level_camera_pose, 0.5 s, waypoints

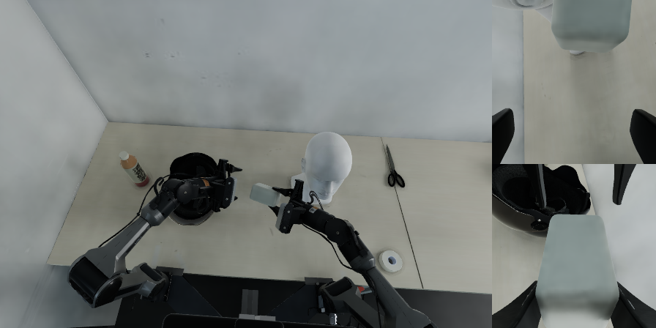R 101 731 320, -66 46 60, 22 -64 73, 50. L -23 740 373, 65 63 42, -16 66 -74, 88. Camera 1012, 1 86 52, 100 -2 0
R525683330434546560522436573050 L494685343565563542484566426088

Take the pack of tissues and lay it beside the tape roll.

R555679319465517592570439538007 L477683350559562552496566425089
